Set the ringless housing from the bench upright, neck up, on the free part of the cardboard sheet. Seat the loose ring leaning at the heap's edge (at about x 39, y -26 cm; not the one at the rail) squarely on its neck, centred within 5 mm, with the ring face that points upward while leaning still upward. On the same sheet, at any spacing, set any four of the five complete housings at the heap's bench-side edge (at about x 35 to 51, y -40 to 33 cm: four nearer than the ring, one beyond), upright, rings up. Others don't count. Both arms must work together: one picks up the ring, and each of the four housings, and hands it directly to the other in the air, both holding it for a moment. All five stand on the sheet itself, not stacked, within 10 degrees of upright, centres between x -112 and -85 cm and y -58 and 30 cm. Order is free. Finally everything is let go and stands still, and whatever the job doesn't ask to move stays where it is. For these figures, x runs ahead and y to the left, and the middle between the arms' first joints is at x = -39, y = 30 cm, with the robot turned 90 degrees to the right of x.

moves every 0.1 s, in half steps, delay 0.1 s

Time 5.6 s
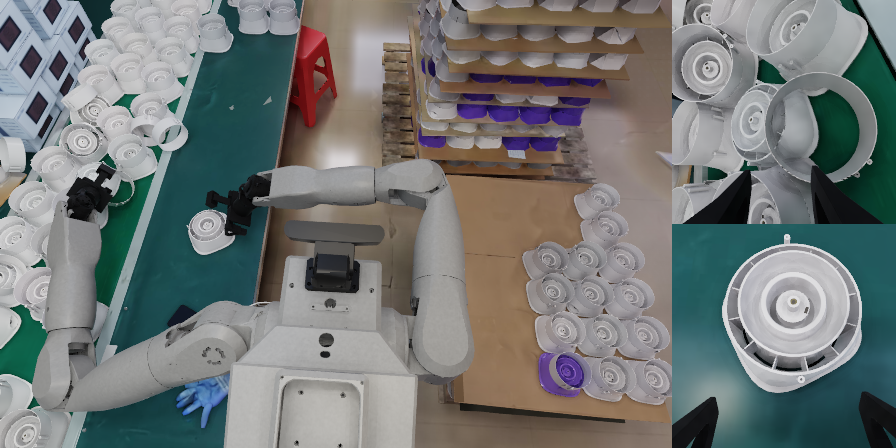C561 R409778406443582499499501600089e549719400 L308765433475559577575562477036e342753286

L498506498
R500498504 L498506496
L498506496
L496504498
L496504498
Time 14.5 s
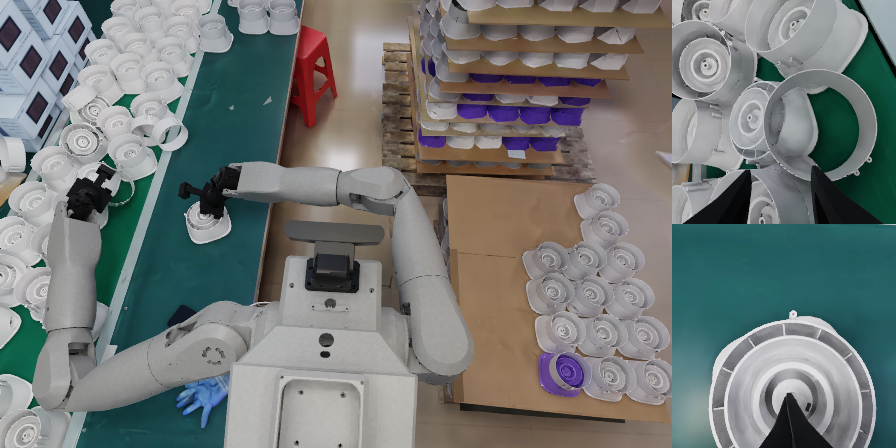C561 R388780416443582498498501600000e526723398 L308766432475559577575562477036e342753286

R510428505
R510456505
R508480502
R506496500
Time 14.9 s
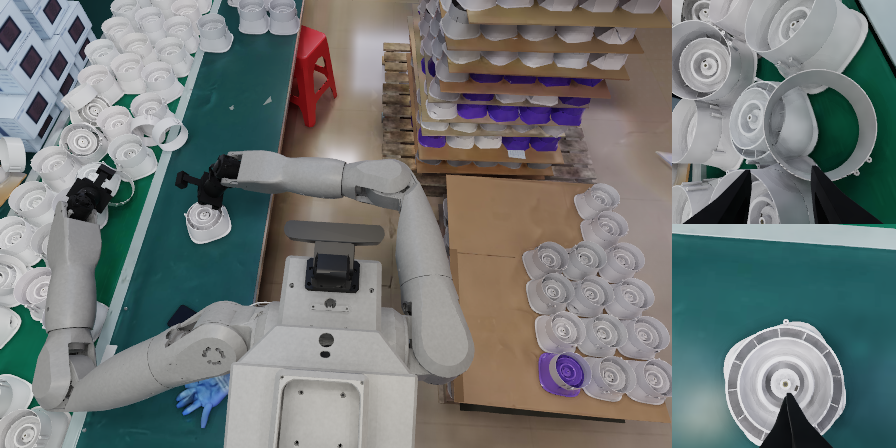C561 R389768418442581500498499600000e528718399 L308766432475559577575562477036e342753286

R504502496
R502502496
hold
hold
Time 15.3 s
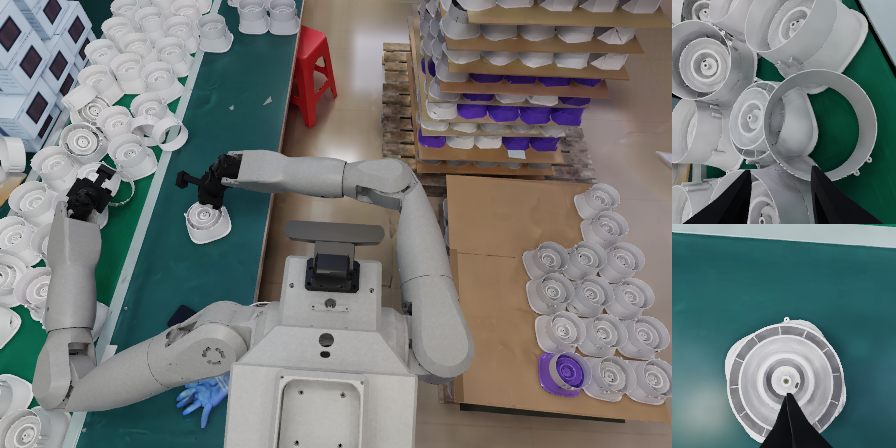C561 R390768417442582499498500600000e528718399 L308766432475559577575562477036e342753286

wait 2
R500500500500500500540
R500500502500500500540
R500500500500500500540
R500500500500500500540
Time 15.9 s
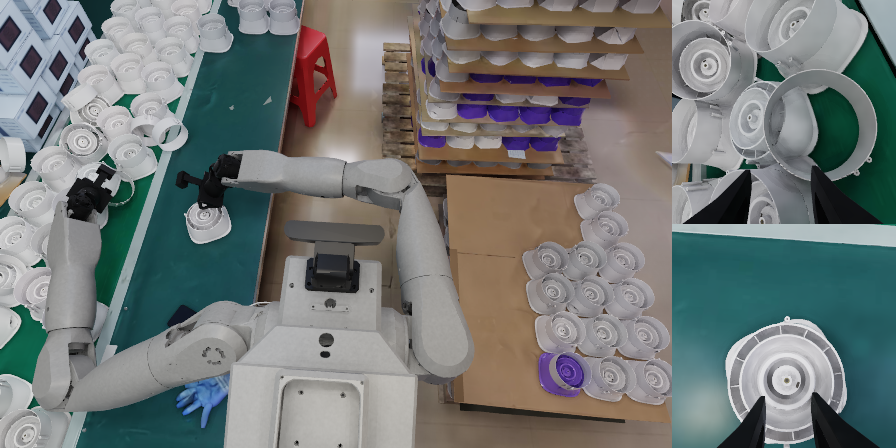C561 R390768417442582499498500600042e528718399 L308766432475559577575562477036e342753286

R500500500500500500540
R500500500500500500533
R500500500500500500517
R500500500500500500506
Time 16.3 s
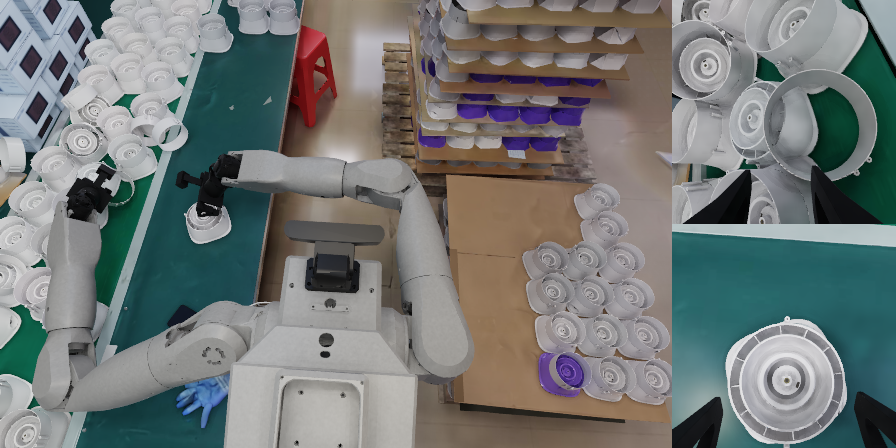C561 R390768417442582499498500600088e529718399 L308766432475559577575562477036e342753286

hold
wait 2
R522522501
R542542501
R540540506
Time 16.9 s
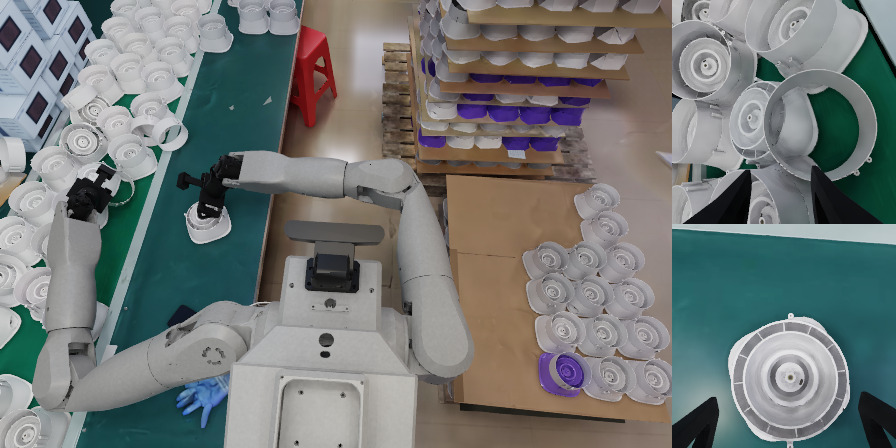C561 R393771415442582498497501600088e531719400 L308766432475559577575562477036e342753286

R535540510
R526538504
R504536498
R482534499
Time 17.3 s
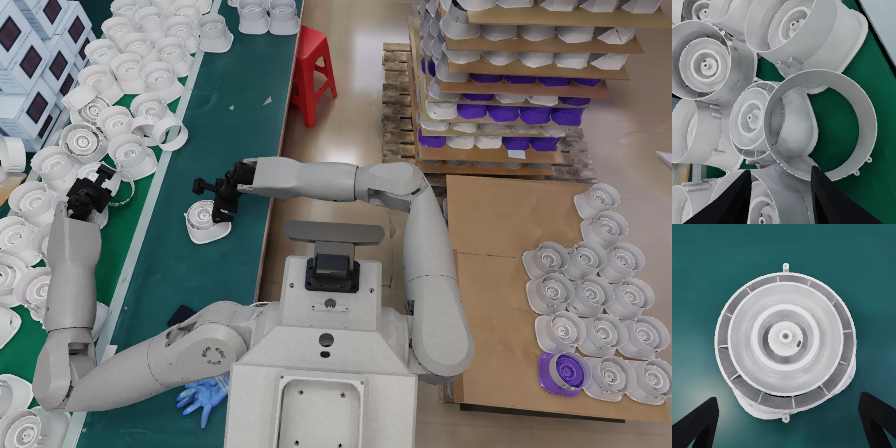C561 R399779418443582499499501600088e536723400 L308766432475559577575562477036e342753286

R474528500
R467514492
R467506490
R468504496
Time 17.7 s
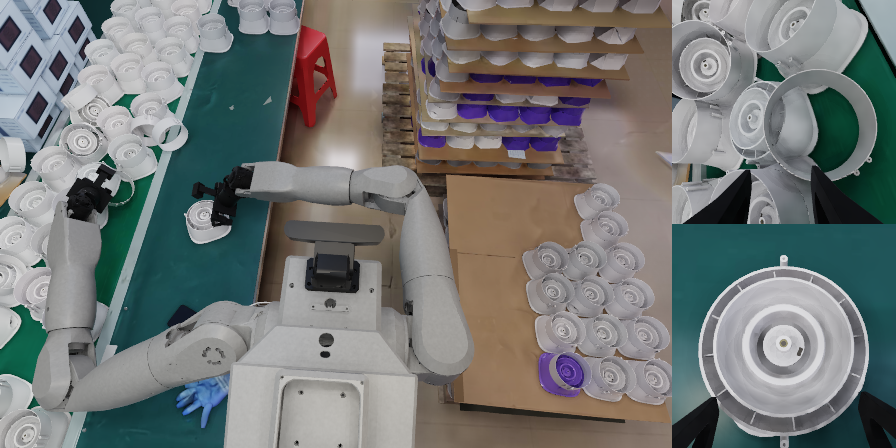C561 R395783418443582499499501600088e533725399 L308766432475559577575562477036e342753286

R480502499
R482502497
R482502497
R478502497
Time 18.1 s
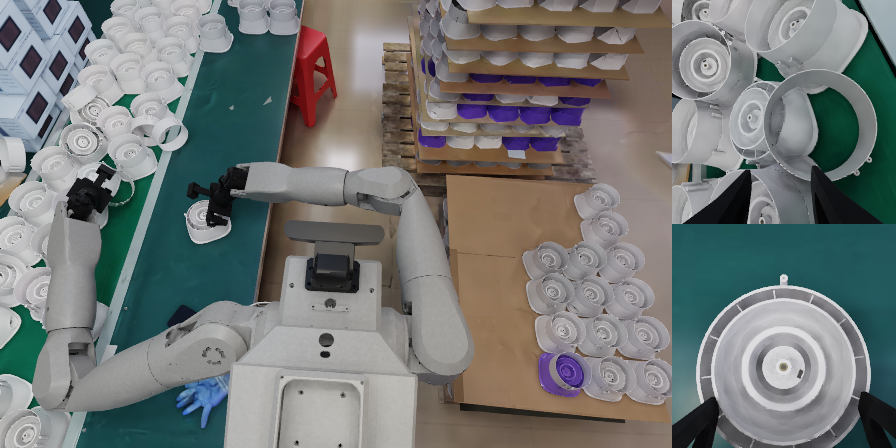C561 R392784418443582499499501600088e529726398 L308766432475559577575562477036e342753286

R478502495e480516493
R478502495e482518493
R480506495
R486504497
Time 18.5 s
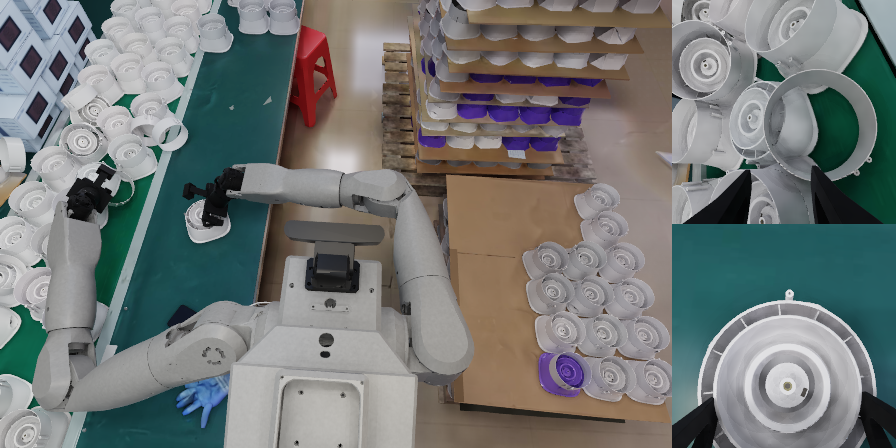C561 R389784418442582499499501600089e527728398 L308766432475559577575562477036e342753286

R490502497
R494500496
R494500496
R494502496
R496502496
R496500496
R496500496
R496502496
R498502496
R496500496
R498500496
R498502496
R498502498
hold
R496500498
R494500496
R494502496500498500460
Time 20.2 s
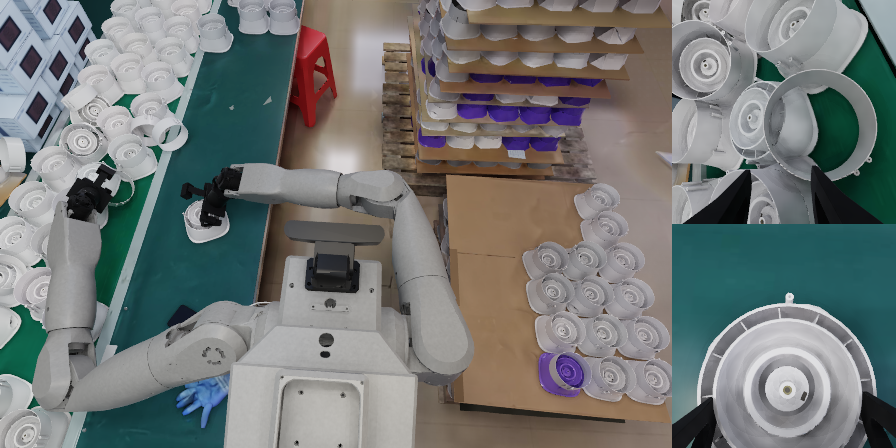C561 R388784418442582499499500600089e526728397 L308766432475559577575562477036e342753286

R496502496500498500460
R498502498500500500460
R498502498500500500460
R498502496500500500460
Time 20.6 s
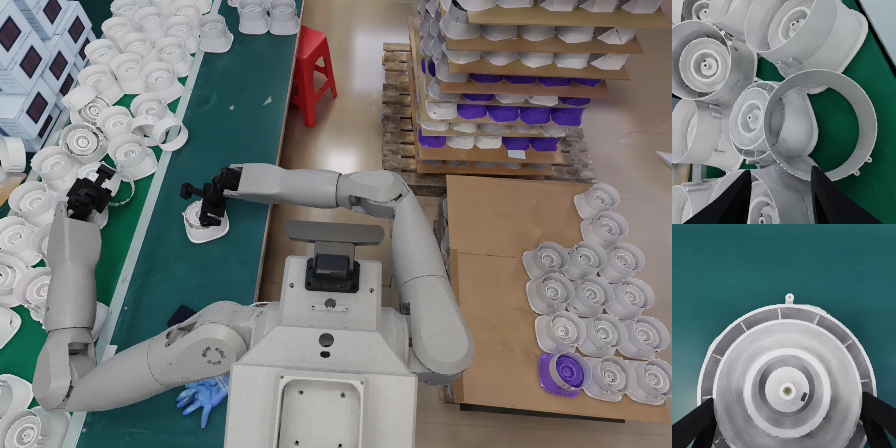C561 R388784418442582499499500600089e525728397 L308766432475559577575562477036e342753286

R498502496
R498502496
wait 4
R504470498
R508438498
R512426499
R510418507
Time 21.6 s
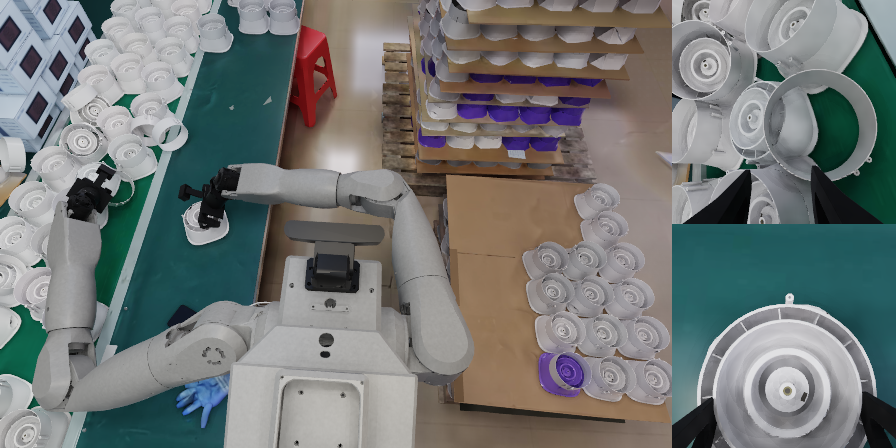C561 R387778414443582497497501600089e526726398 L308766432475559577575562477036e342753286

R515446517
R515472515
R507484510e506470504
R504490504e504474504
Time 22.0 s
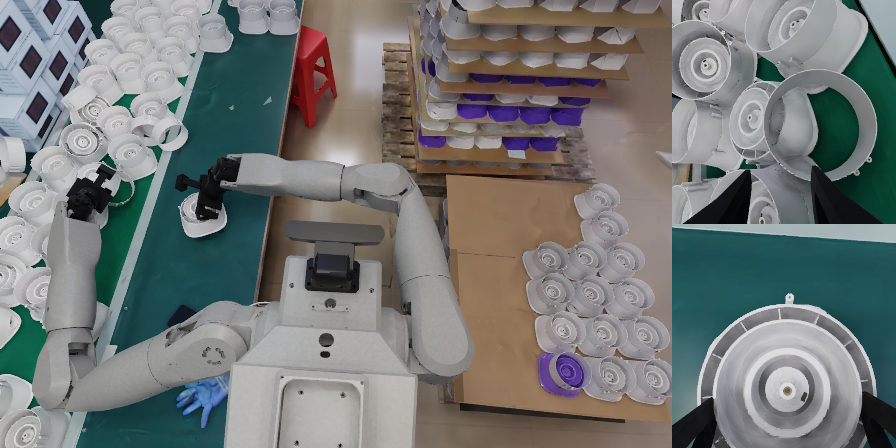C561 R389771415443582497498502600089e527721399 L308766432475559577575562477036e342753286

R502488508
R498484508
R500486506
R500488506
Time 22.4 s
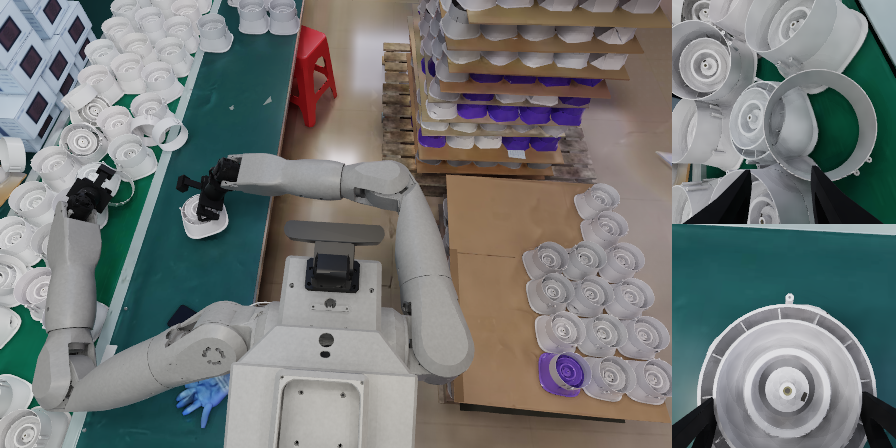C561 R390772416444583498498502600089e528719399 L308766432475559577575562477036e342753286

R500490504
R500492504
R500492504
R500492504
R500492504
R500492506
R500494504
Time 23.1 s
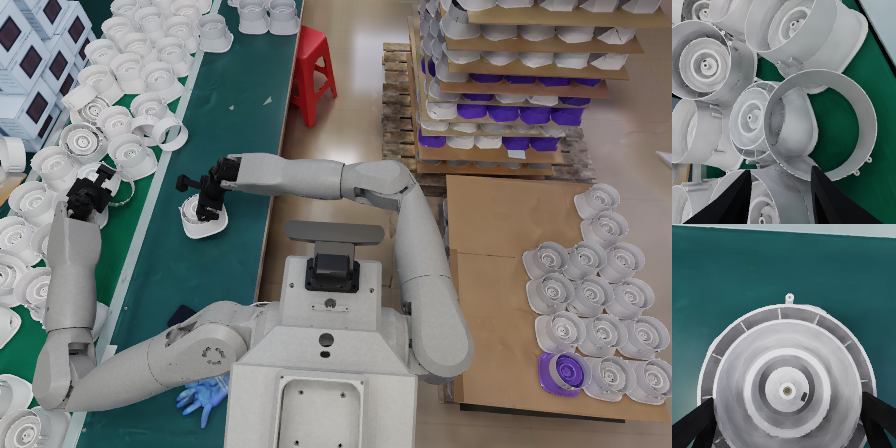C561 R389771416443582498498501600089e527719399 L308766432475559577575562477036e342753286

R500496504
hold
hold
R500498504
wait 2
R530500506500504500490
R561500512500508500490
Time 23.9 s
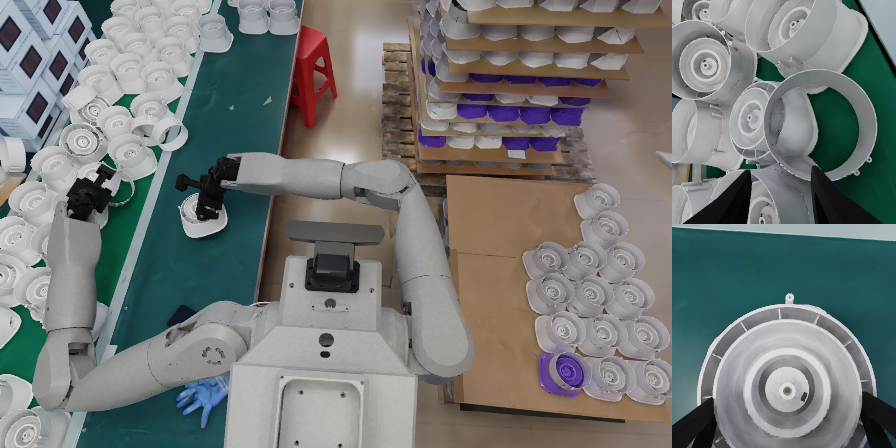C561 R390770416443582499498500600089e530719399 L308766432475559577575562477036e342753286

R561502514498508500490
R567508522498508498490e562490506
R571510516500510498490e566486504
R574506505500508498490
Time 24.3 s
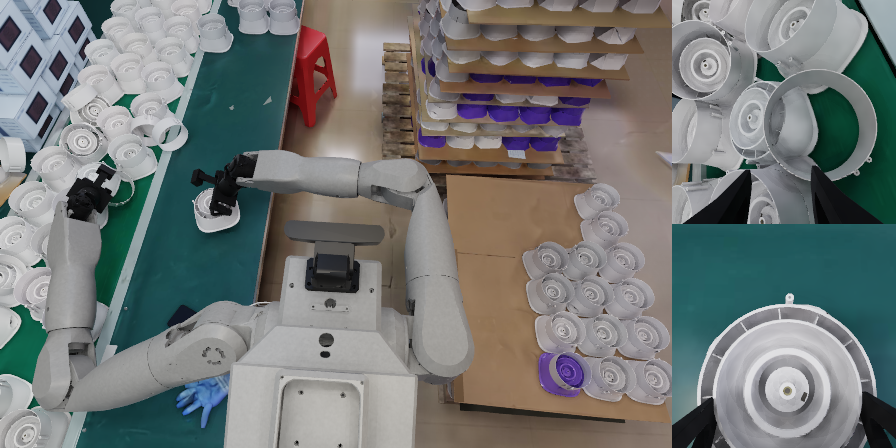C561 R403772419443582502504500600089e541719400 L308766432475559577575562477036e342753286

R575498511500508500490
R579500521498510500490
R581504521498512500490
R581506517498510500490e574484493
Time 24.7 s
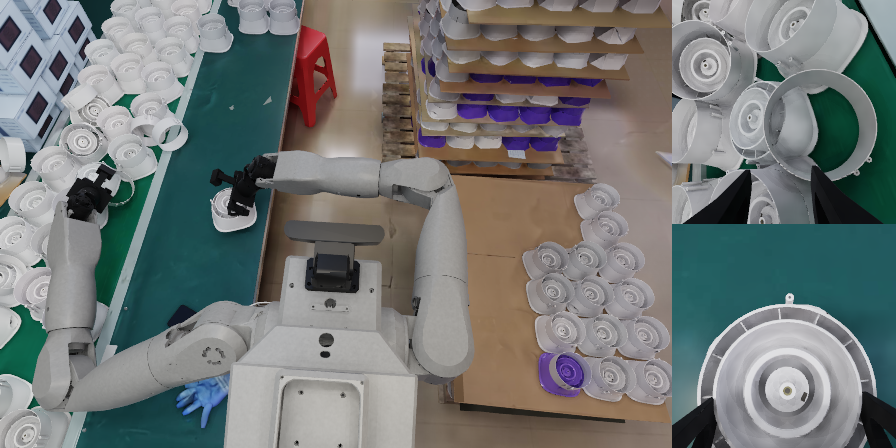C561 R417770422442581507510499599089e555718400 L308766432475559577575562477036e342753286

R579508509498510498490e572480492
R577506513500510498490
R575496517502510500490
R579500517500510500490
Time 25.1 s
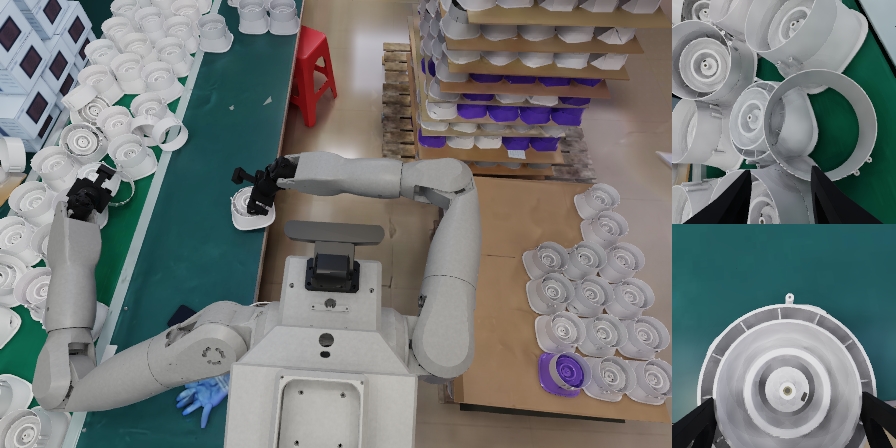C561 R431772424444582510516500599089e569717398 L308766432475559577575562477036e342753286

R579504515498510500490
R579504515498510500490
R579506513500510500490
R577506511500510500490
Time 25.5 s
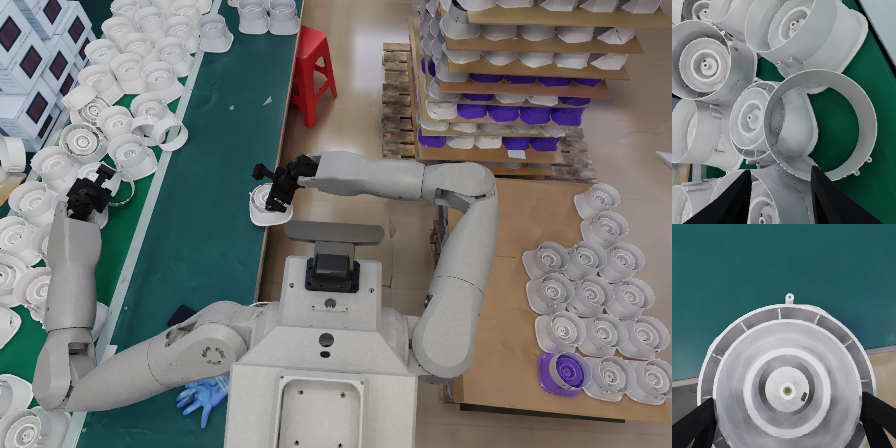C561 R446772427444582513523500597089e582716394 L308766432475559577575562477036e342753286

R577506513498510500490
R577506513498510500490
R577506513498510500490
R577506513500510500490
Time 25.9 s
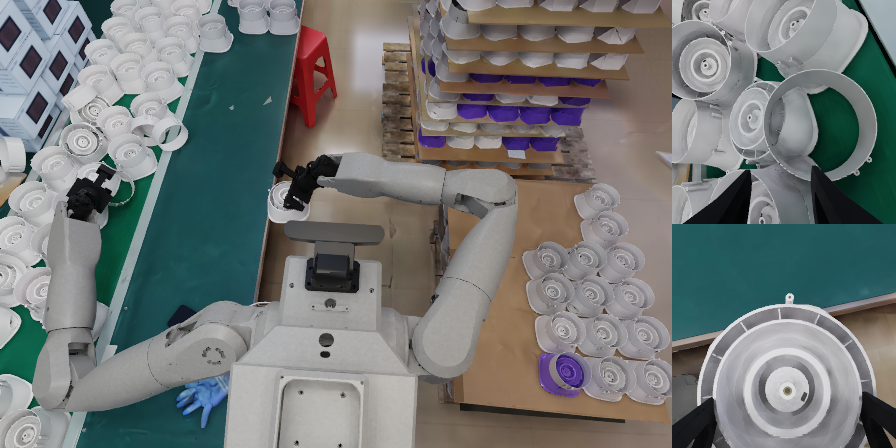C561 R460773429445582516529500596089e594716389 L308766432475559577575562477036e342753286

R577504515500510500490
R577506515500510500490
R577506517500510500490
R577508515500510500490
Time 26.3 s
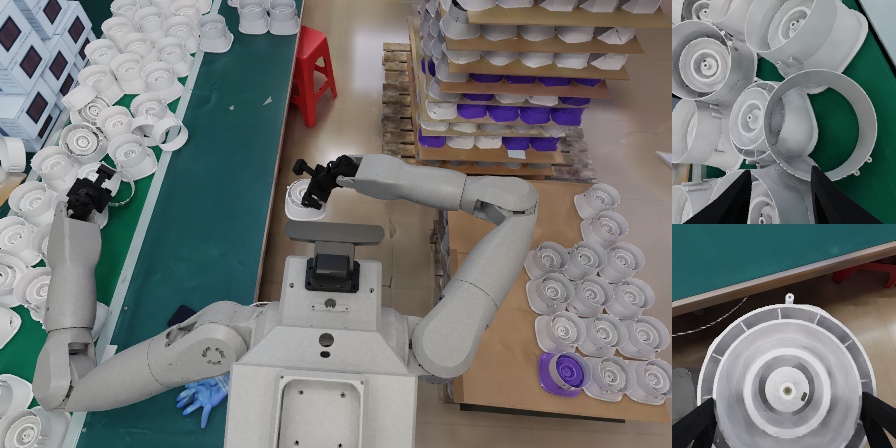C561 R475774432446582520535500594089e605717382 L308766432475559577575562477036e342753286

R577508513500510500490e554516459
R577510513500510500490e551520457
R577514515498512500490
R577522511496510498490
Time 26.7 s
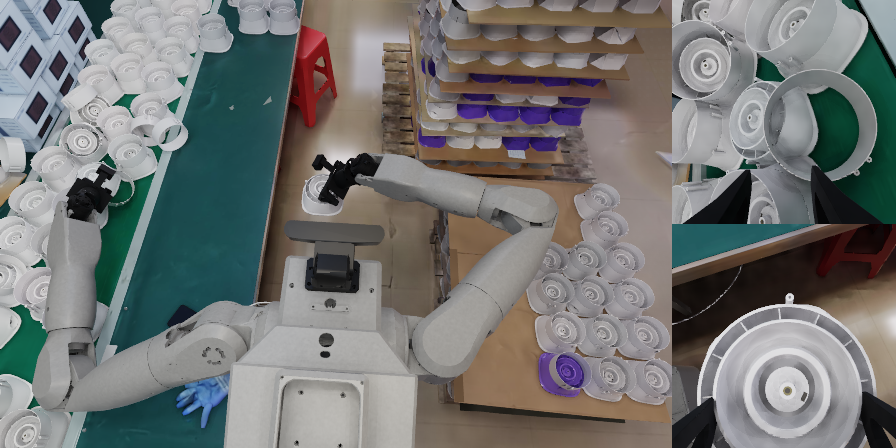C561 R489774436448581525542499591089e615718375 L308766432475559577575562477036e342753286

R575520511498510498490
R575516513498510500490e541520455
R573514514500510500490e539524456
R577522515498514500490
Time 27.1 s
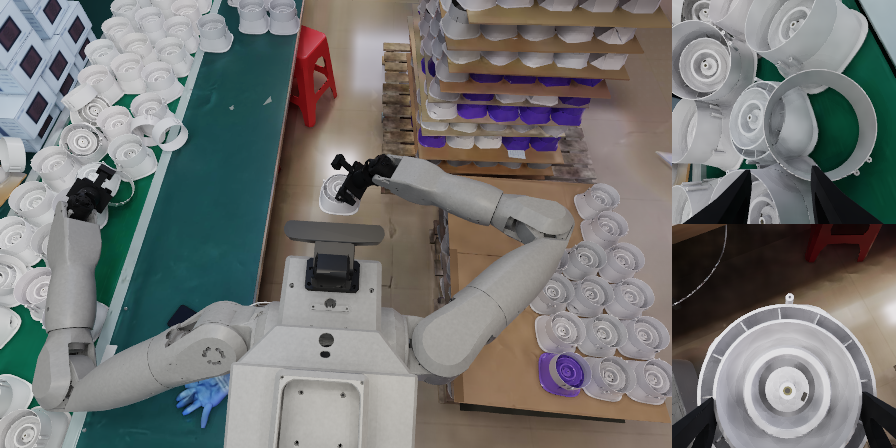C561 R503775440449581528547499588089e622720367 L308766432475559577575562477036e342753286

R579532511496518498490
R575526513498520500490
R575524515498520500490
R573522516498520500490
